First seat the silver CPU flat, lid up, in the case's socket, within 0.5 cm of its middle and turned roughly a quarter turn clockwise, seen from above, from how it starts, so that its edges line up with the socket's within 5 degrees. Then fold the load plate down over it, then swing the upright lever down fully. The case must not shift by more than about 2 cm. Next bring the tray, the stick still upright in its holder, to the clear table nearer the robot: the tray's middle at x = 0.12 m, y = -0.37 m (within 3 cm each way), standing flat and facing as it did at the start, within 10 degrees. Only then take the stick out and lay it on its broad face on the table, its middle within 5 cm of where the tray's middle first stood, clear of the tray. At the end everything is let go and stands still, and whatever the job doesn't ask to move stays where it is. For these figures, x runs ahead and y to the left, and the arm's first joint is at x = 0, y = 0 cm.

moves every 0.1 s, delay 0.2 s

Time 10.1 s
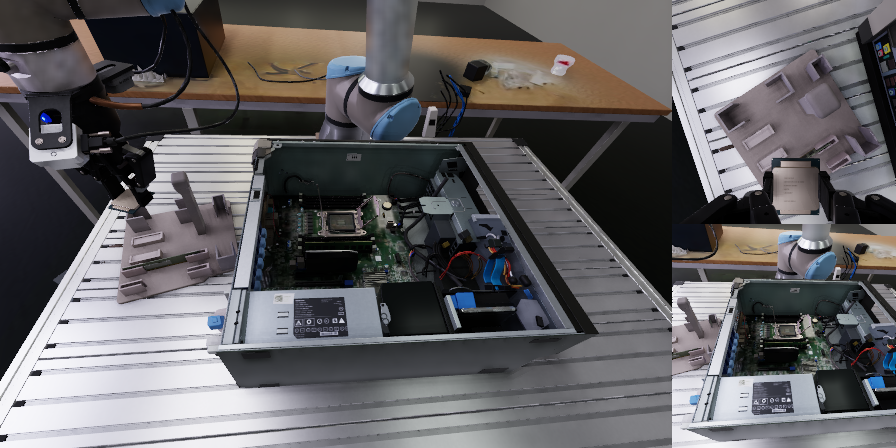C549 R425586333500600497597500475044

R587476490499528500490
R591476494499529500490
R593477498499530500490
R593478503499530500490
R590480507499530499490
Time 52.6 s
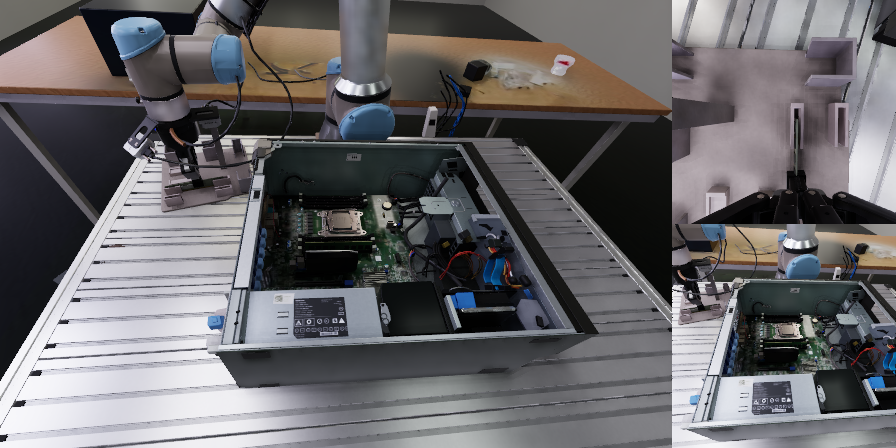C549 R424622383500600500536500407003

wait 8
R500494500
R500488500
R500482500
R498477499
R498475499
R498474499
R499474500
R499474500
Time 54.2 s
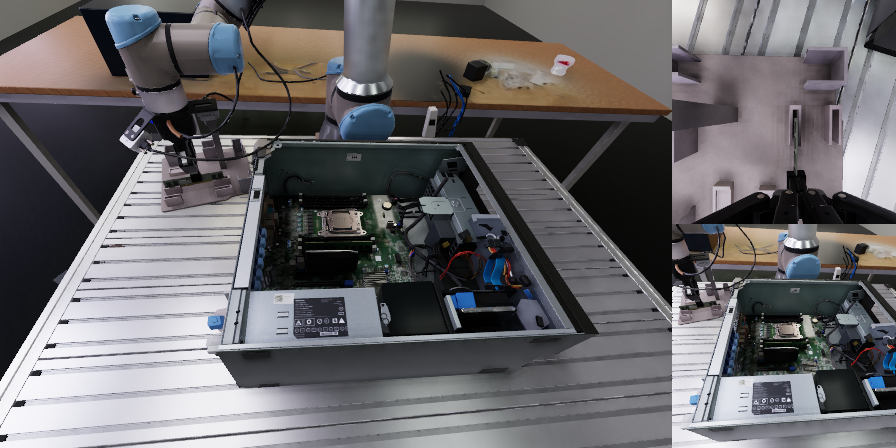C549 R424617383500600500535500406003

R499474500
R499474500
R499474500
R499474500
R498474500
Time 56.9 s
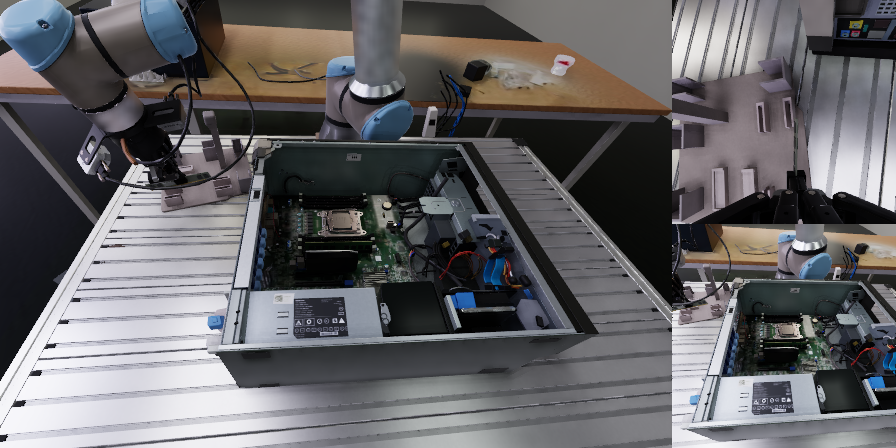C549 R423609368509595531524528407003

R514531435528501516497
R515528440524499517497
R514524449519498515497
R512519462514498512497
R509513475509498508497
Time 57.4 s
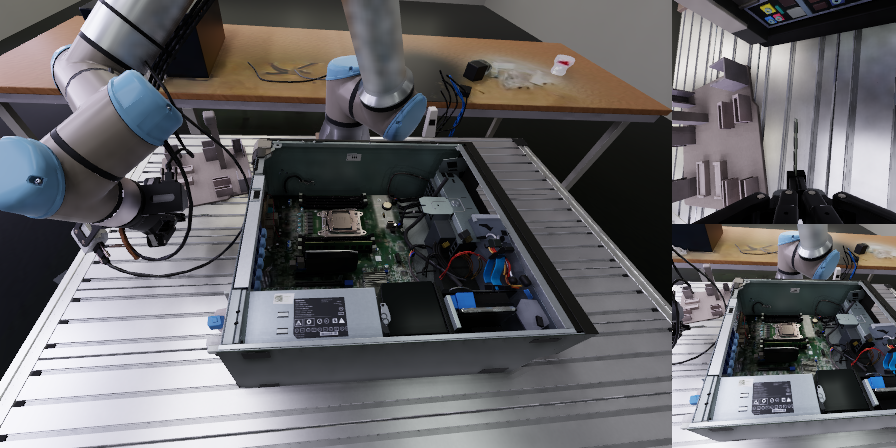C549 R426617349499581559515558420003

R506508486505499505497
R504505493503499502497
R502503497
R501502499
R501502499
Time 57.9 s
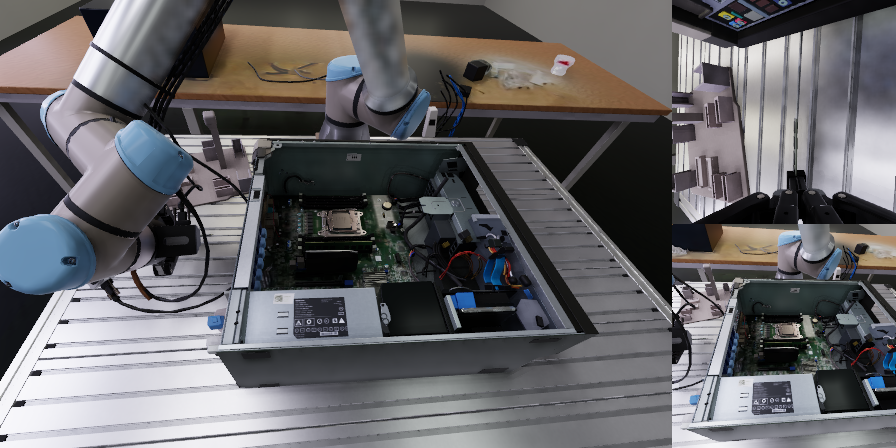C549 R428621341491575566511567426003

hold
hold
hold
hold
hold
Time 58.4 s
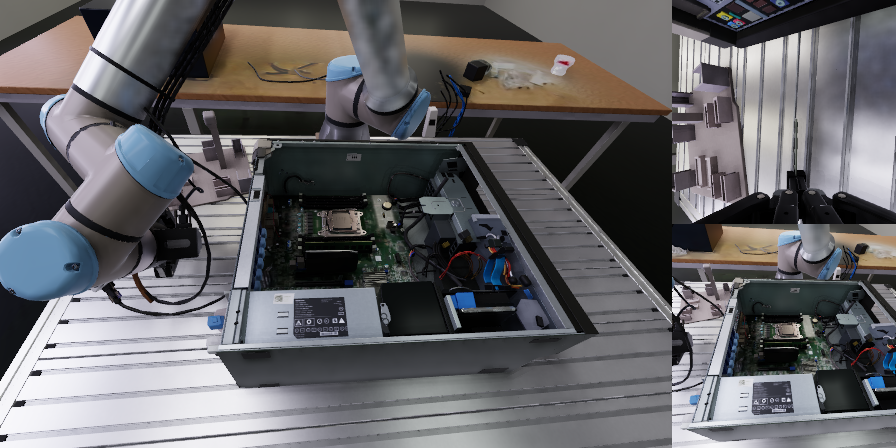C549 R428621341491574566511567427003

R500501501
R500502500
R500503500
R500504501
R500504501
R500504501
R500505501
R500505501
R501505501
R501505501
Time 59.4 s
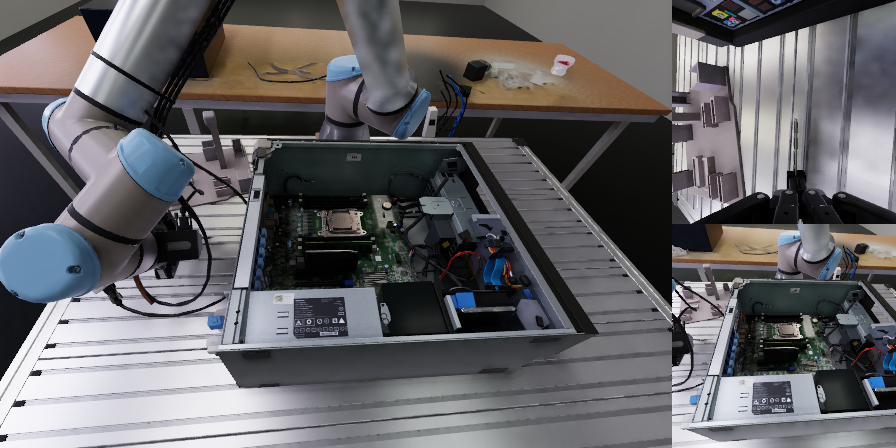C549 R428623341491574566511567427003

R501505501
R501504501
R501503501
R500502501
hold
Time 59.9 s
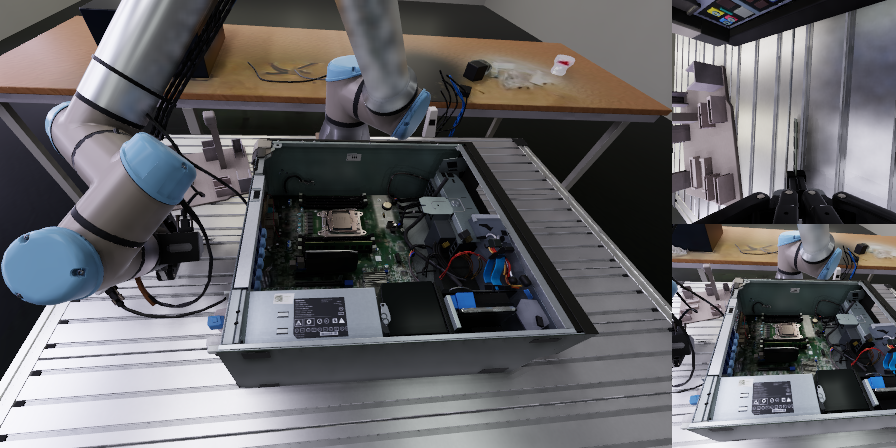C549 R428624341491574566511567427003

hold
R500500500500500500514
R500500500500501500505
R501498494500501500505
R502497489500500500505
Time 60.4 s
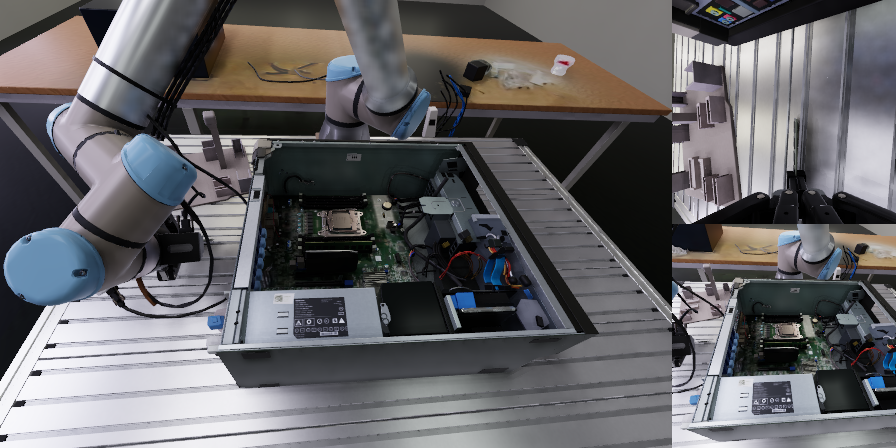C549 R428624341491574566511567427003

R502493484498500500500
R502489481496500500500
R502488483496500500500
R502483486493500500540
R501479488491500499540
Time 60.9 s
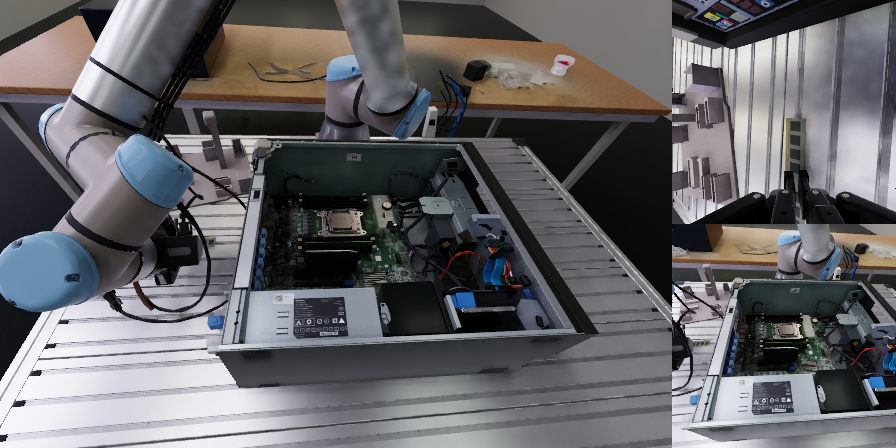C549 R429623338491575566511566426008

R501477490489500499540
R500476492488500499540
R500476494486500499539
R500475494485500498524
R500474495485500498512
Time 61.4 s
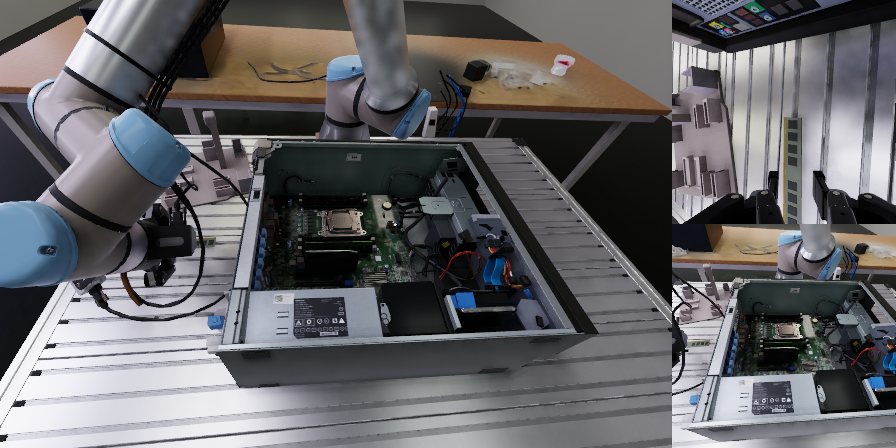C549 R429618335492581559511559420042

R500475495485500498512
R500480496489500499500
R500486497492500499500
R500491498495500500500
R500495499
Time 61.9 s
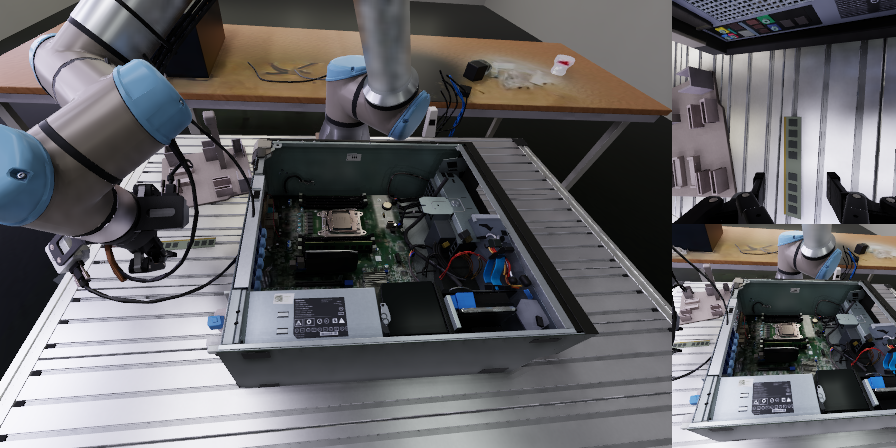C549 R429611333494589546512546412060

R500497499
R500498499
R500498499
hold
hold
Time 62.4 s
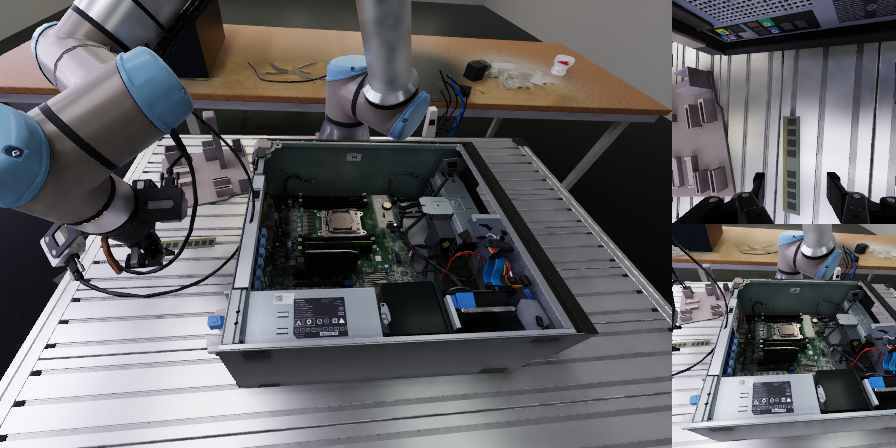C549 R430610333494590543512544411060

hold
hold
hold
hold
hold
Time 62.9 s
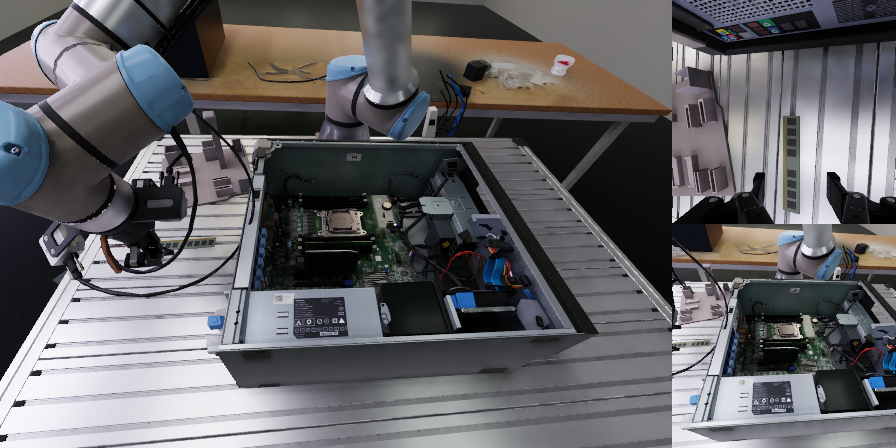C549 R429609333494590543512544411060

hold
hold
hold
hold
hold
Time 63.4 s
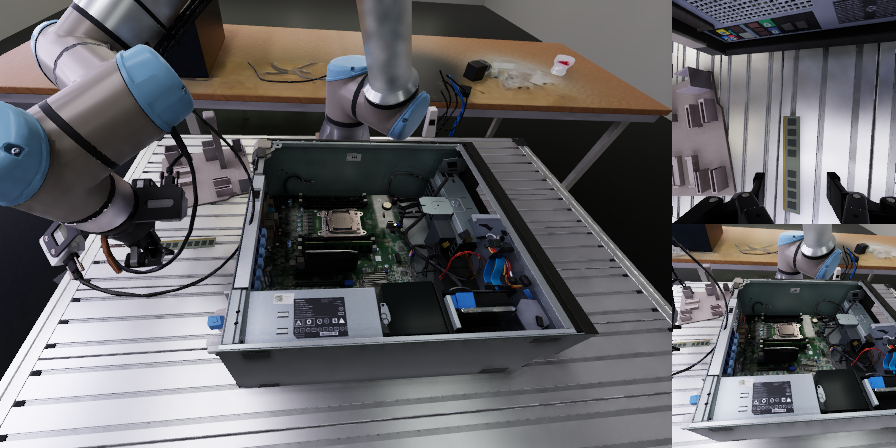C549 R430609333494590543512544411060

hold
hold
hold
hold
hold
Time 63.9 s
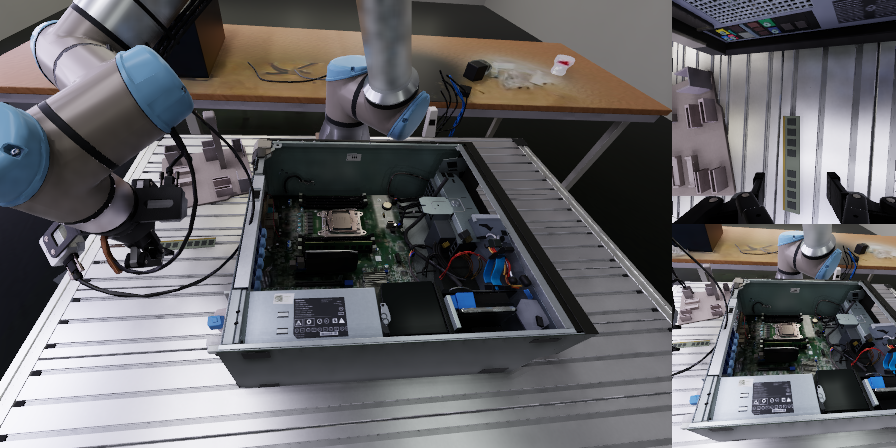C549 R430610333494590543512544411060

done
